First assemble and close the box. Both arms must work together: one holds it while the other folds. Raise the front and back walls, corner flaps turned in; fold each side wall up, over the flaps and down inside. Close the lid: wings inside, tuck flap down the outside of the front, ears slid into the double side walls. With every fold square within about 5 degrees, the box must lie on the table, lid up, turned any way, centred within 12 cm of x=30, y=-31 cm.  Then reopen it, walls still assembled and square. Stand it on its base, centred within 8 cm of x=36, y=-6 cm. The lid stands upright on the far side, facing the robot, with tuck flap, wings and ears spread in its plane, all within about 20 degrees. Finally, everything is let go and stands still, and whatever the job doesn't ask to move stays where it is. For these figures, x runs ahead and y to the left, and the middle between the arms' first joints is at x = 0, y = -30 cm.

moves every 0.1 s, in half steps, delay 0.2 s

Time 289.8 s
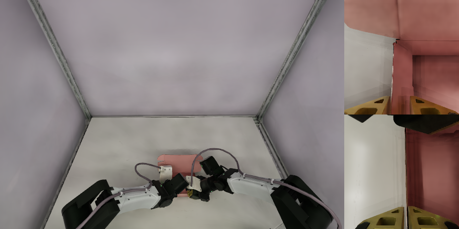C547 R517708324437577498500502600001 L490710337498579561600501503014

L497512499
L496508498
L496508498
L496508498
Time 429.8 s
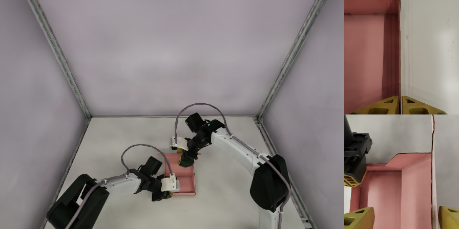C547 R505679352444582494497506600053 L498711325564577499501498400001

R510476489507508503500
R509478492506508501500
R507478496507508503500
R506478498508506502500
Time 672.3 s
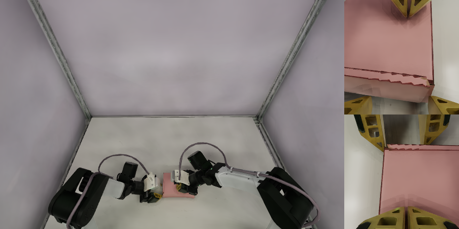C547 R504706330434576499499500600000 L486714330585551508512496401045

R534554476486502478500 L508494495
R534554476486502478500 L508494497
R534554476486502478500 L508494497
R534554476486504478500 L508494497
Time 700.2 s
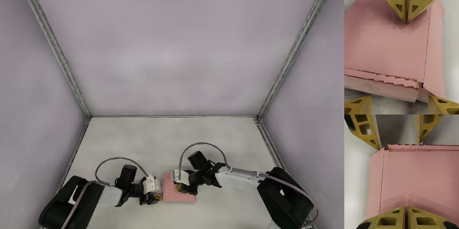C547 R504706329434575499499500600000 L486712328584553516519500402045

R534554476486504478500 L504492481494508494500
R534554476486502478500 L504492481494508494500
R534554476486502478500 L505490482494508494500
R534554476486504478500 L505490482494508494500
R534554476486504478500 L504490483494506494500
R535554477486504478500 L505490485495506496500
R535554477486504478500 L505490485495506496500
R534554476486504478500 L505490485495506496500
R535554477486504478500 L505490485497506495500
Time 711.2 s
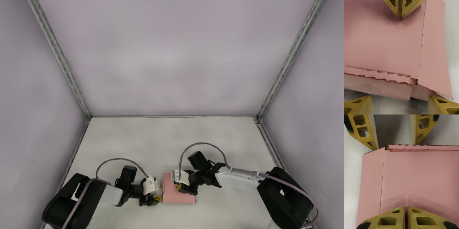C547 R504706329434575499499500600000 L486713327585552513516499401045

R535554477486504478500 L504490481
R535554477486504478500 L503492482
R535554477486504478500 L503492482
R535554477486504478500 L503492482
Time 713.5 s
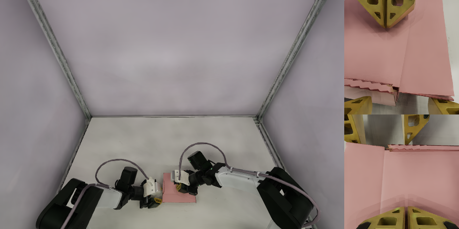C547 R504706329434575499499500600000 L487711324586550511514498401045

R535554477486504478500 L496504500
R535554477486504478500 L497502502
R535554477486504478500 L495502503
R535554477486504478500 L495502503
R527540483489502483500 L488504503
R519526488492502488500 L481504503
R509512492496500493500 L472502501500498500495
R501500497499498498500 L468498502501500502495
R502484499 L475492502503504493494
R502470499 L486488504506508487494
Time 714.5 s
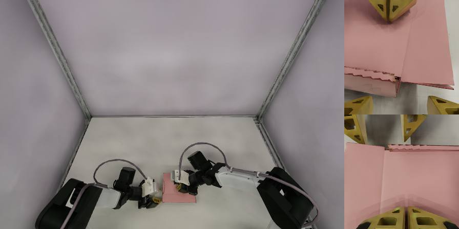C547 R504706329434575499499500600000 L484711324585551512516496401042

R502452499 L495484508507510481494
R503436501 L500482512506510480494
R503432501518502498500 L502480518507510477494
R500430504536504501500 L506472527511510476494
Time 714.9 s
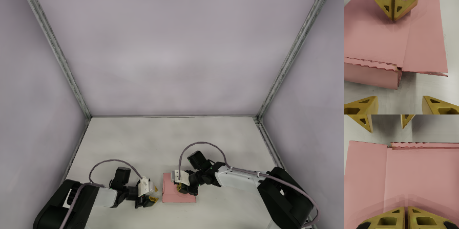C547 R505706328436577496499504600000 L482710323588546510514494401034

R499430503550504501500 L509468532514510474494
R503438501556506502500 L513468535514510474494
R502442506560508504514 L512472533514510474494
R499440510563510505506 L513474532512508474494
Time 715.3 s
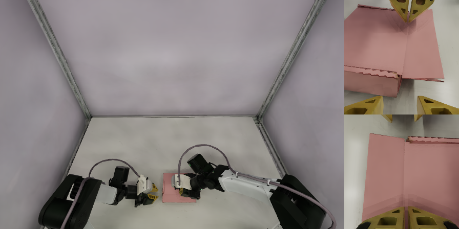C547 R507703324441581501498497600000 L482708324592538507510492401027

R496436512565512508505 L512476530512508474494
R493434512566514510500 L511476528512508474494
R495436510567514512512 L512482526511506481494
R494436509565516513508 L513486525511502488494
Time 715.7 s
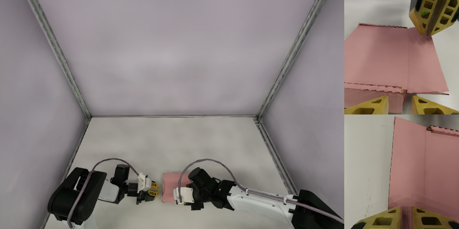C547 R511703316447583520494473596008 L485705326597525502504493400017

R492438510566516515512 L514490522510500494495
R490438511565518516508 L512496519508500495495
R488440515564518518512 L510500512505500497495
R487438520561520521508 L509504511503500498495
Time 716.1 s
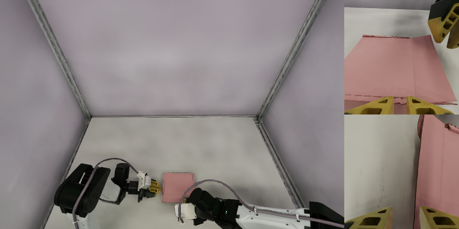C547 R513705310451578539490451587023 L486703328598519502503496400007

R484434527551518524505 L508504509
R482434531547518525508 L507506507
R481440529544516524508 L505508508
R481450522542514521505 L503508508503498501507
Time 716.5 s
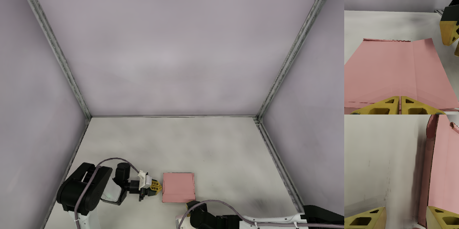C547 R515706307454570554488435575032 L487703329598518502503496400000

R482454521536512520500 L503510508
R482452524539512520508 L504510507
R480452525545512519508 L504512507
R480452520541510519500 L503512505
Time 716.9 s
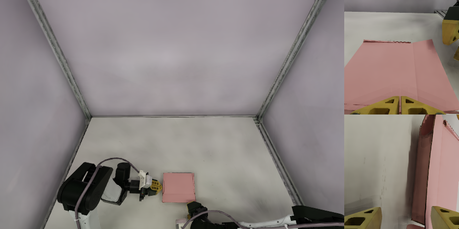C547 R516707307455560566490423563042 L487702329599517502502497400000

R478446521530508521500 L502512506
R476436522522508526500 L502512506
R475438521516508525500 L502512506
R480448517513508520500 L502512506
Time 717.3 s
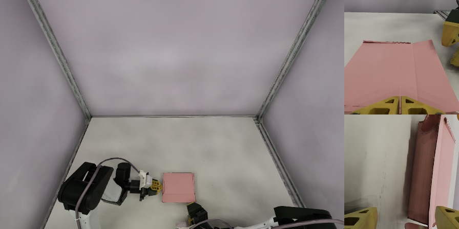C547 R516708308457552574489416552048 L488702329599517502502497400000

R484454515512506519500 L502512506
R483456514509506518500 L502512506
R483456514509506518500 L502510506
R484458512508506516500 L500506507
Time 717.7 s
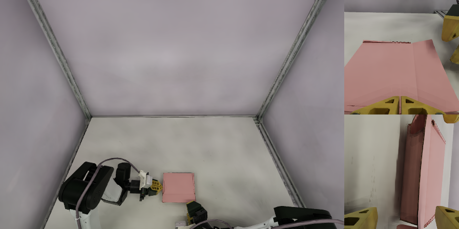C547 R515706308456549576491414550048 L488703329599517501502497400000

R484458512508506516500 L500504507
R484458512508506516500 L500502507
R484458512508506516500 L500504507
R484458512508506516500 L500504507
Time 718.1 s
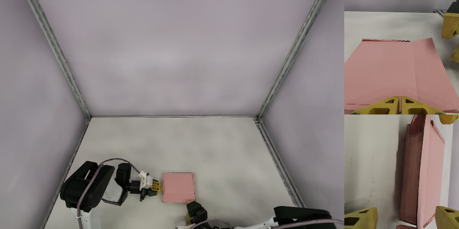C547 R515706308456548576492414550048 L488703329599517501502497400000

R483460511508504516500 L500504507
R482464509505502516500 L500504507
R483468506504502514500 L500502507
R484472505503502512500 L500502507
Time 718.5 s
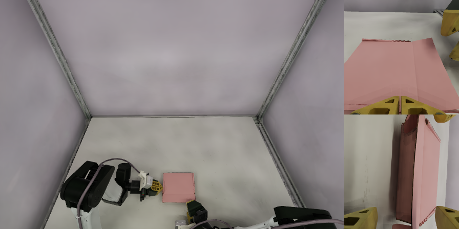C547 R515705309457547577493413549048 L488703329599517501502497400000

R486474504502500511500 L499502506
R486476504502500511500 L499502506
R486476504502500511500 L499502506
R486478504502500511500 L499502506
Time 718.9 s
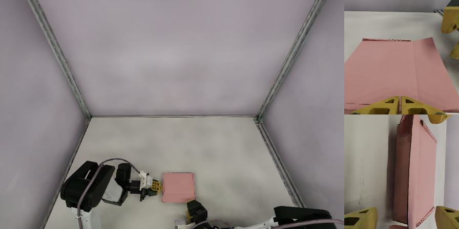C547 R515704309456545578495412548048 L488704329599517501502497400000

R488478503501500509500 L499502506
R488480503501500509500 L500502504
R488480503503500508500 L500500504
R488480503503500508500
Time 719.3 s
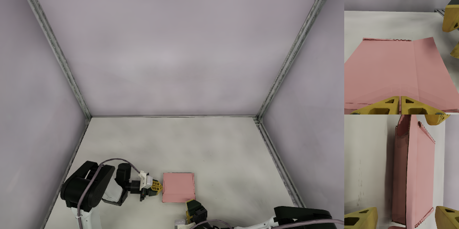C547 R514704309456544578496412548048 L488704329598517502502497400000

R489480502503500508500
R489482502500500507500
R489482502500500507500
R484484512500500507500 L501500502
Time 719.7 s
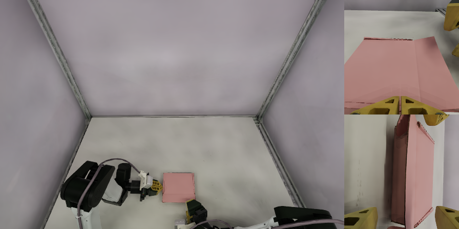C547 R514704310456544578496412547048 L488704329598518502503497400000

R480486520500500507500 L504502502
R473492529500500507500 L504502502
R465498534500498507500 L504504502
R461504535500496507500 L501504502
R459502529498494508500 L501504502
R460496523498494511500
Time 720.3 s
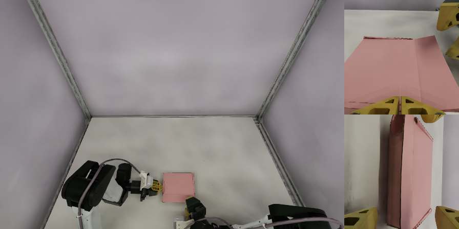C547 R514705313458544580496411546048 L488704329598518503503497400000

R461492520498494511500 L501502502
R464494518498494511500 L501502502
R467498519498494508500 L501504502
R471498518498494508500
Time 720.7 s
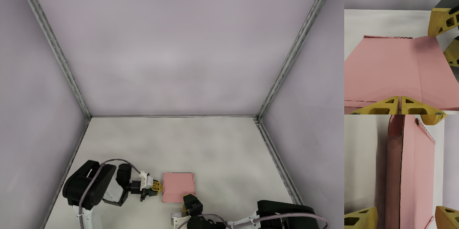C547 R511706316458543580497411546048 L488705329598518503503497400000

R471498518498494508500
R472494516498494508500 L501504502
R472492511498494508500 L500504500497500502500
R474492507498494508500 L500504500
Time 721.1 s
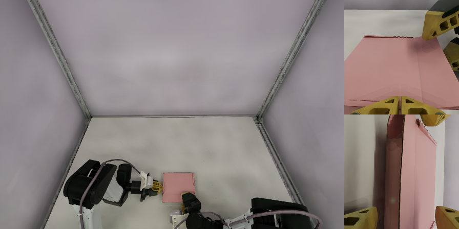C547 R510707319457543580497411546048 L488705329598518503503498400000

R478492507497494507500 L500504500
R480494506497496507500 L500504500
R480494506497496507500 L500504500
R481494507497496507500 L500504500
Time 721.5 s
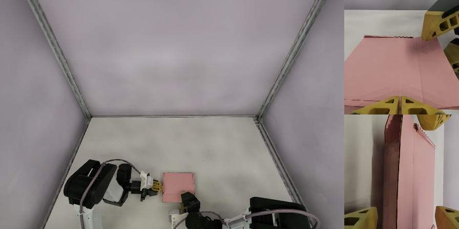C547 R509707319456543579497411546048 L488705330598518503503498400000

R483496506499496506500 L500504500
R483496506499496506500 L501504497
R483496506497496507500 L501504497
R483496506497496507500
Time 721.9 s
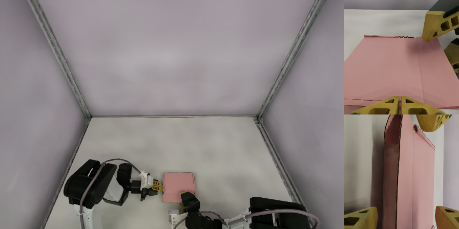C547 R509707319456543579497411546048 L488705330598518503503497400000

R483494506497496507500
R483494506497496507500
R483494506497496507500
R483494506497496507500
R483494506497496507500
R484496505498496504500
R489498502
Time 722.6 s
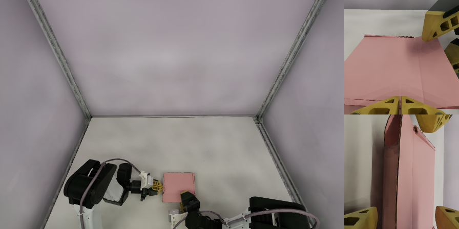C547 R508707319456543579498412547048 L488705330598518502503498400000

R494500499
hold
hold
hold
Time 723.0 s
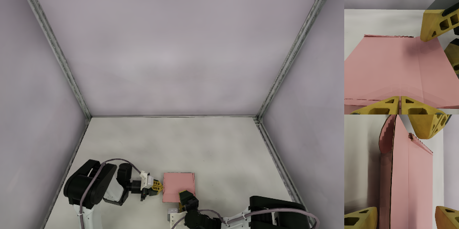C547 R507706320454542578499412547048 L488705330598518502503497400000

R498500501500500500495
R499500503500500500495
R499500503500500500494
R499498506500500500494
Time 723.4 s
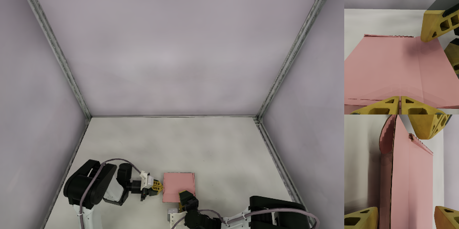C547 R507706320454542578499412547045 L488705330598518502503497400000

R499498506500500500494
R499496506500500500494
R500494504497500499494
R499492503494500499494
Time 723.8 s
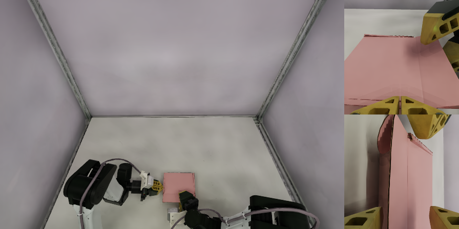C547 R507706320454543578499412547037 L488705330598518502503497400000

R499486503490500499494
R501480502487500501494
R503472501482500502494
R506472501477502501494
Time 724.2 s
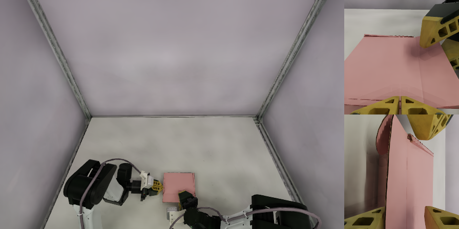C547 R506705321454545577497413549028 L488705330598518502503497400000

R507474500471502499494
R508476502467502500494
R511478502463502498494
R513478501459500495494
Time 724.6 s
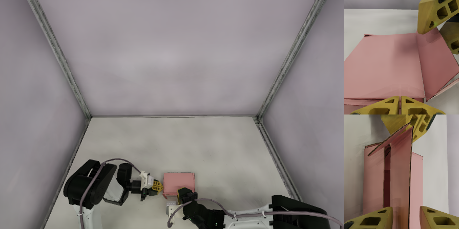C547 R505699323453550573500417556020 L488705330598518502503497400000

R514478500457500496494
R516480499456500495495
R517494489466498496495
R515504483475498495500
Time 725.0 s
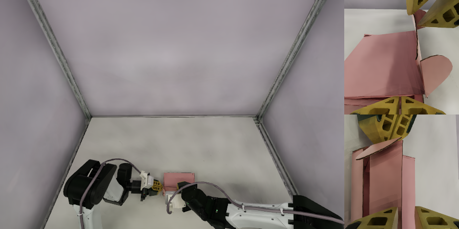C547 R505693326453560565501427568011 L488705330598518502503497400000

R515512476482498495500
R513504482489500498500
R508494490494502502500
R505490492
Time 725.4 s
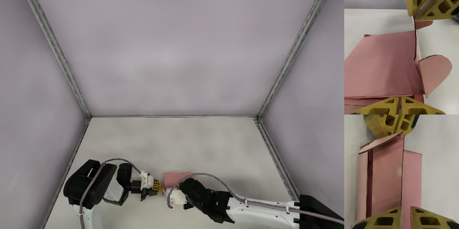C547 R506693326455568558498434575004 L488705330598518502503497400000

R506490494
R506490494
R506490494
R506490494
R506490494
R504490495
R502492496
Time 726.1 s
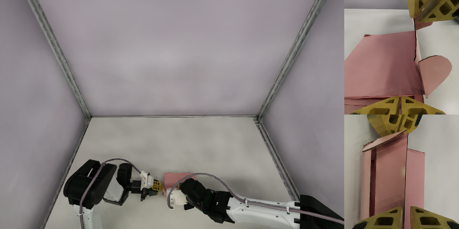C547 R506693325455568558498435576004 L488705330598518502503497400000

R501498497
hold
hold
hold
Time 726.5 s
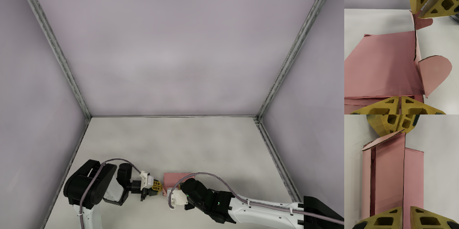C547 R507693325455568557500435576004 L488705330598518502503497400000

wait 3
R499496498
hold
hold
R499496498488500500508
R498494497476500499508
R499492498462500500515
R505500497451500498511
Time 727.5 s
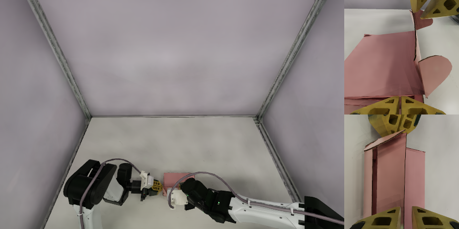C547 R507692325455570556500437578009 L488705330598518502503497400000

R511518491445498495516
R513534482438496492511
R513548475433496488512
R513550472431494489506
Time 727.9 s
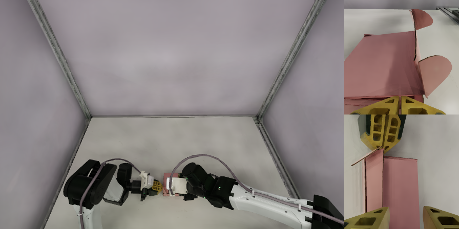C547 R505685328451576543504452588029 L488705330598518502503497400000

R510550472434494490500
R511550469437494491500
R510554467442494492500
R510556467451496494500
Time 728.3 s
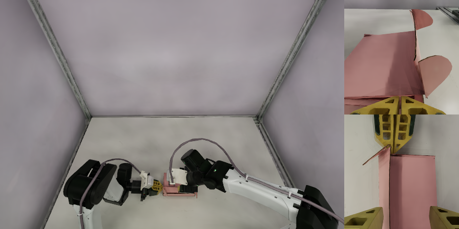C547 R505686328452585521503477597038 L488705330598518502503497400000

R511558469462496493500
R510554475475496495500
R507548481482498495500
R508550483485498495500
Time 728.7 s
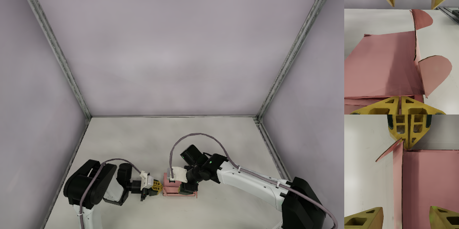C547 R506690326453588505502495600038 L488705330598518502503497400000

R509556485487498494500
R509560485488498493500
R512562485487498491500
R512560485488498493500
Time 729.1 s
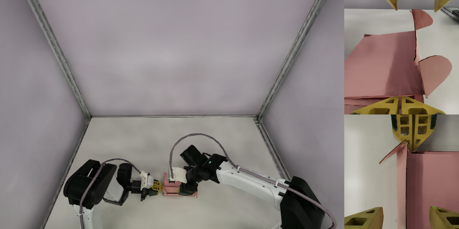C547 R505691326452588504502497600038 L488705330598518502503497400000

R512556485488498493500
R511554484488498493500
R510550486488498493500
R510548486488498493500
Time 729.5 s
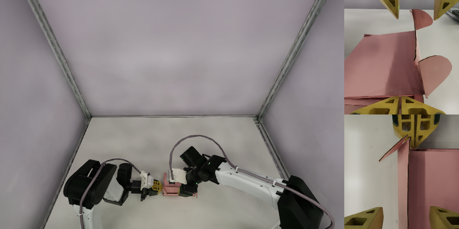C547 R505693325452588503502497600038 L488705330598518502503497400000

R511548484488498493500
R511548484488498493500
R511548484488498493500
R511548484488498493500
R513548482488498493500
R513548482488498493500
R513548482488498493500
R511546484488498493500
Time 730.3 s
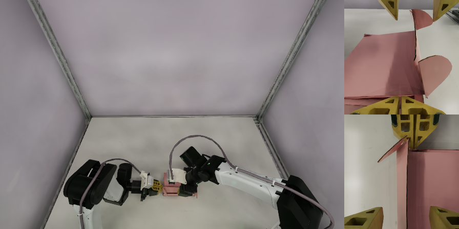C547 R505693326452588503502497600038 L488705330598518502503497400000

R512546485488498493500
R510538486490500492500
R508530490492500495500
R508528490492500495500
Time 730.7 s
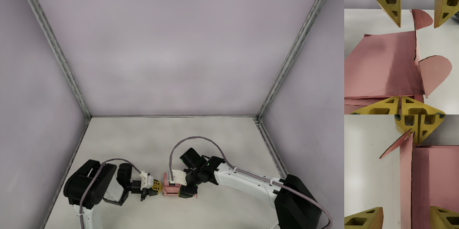C547 R506695325453588502501499600038 L488705330598518502503497400000

R508528490492498495500
R508528490492498495500
R508528490492498495500
R508528490492498495500
R508528490492498495500
R509526492495498496500
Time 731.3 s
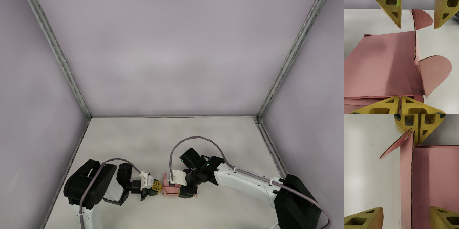C547 R506696325453588501502499600038 L488705330598518502503497400000

R507516496
R502506499
hold
hold
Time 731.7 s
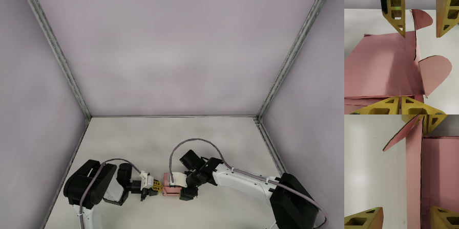C547 R507699323455589499502502600038 L488705330598518502503497400000

hold
hold
R502502499500500500495
R502502499500500500495
R502500499500500500494
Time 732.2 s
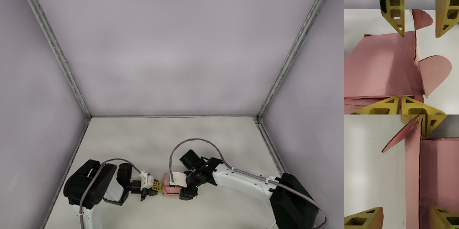C547 R507699324455589499502502600037 L488705330598518502503497400000

R500498500500500500494
R500498500500500500494
R500498500500500500494
R500498500500500500494
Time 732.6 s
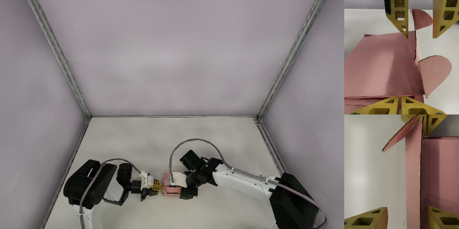C547 R507699323455589499502502600028 L488705330598518502503497400000

R500498500500500500494
R500498500500500500494
R500498500500500500494
R500498500500500500494
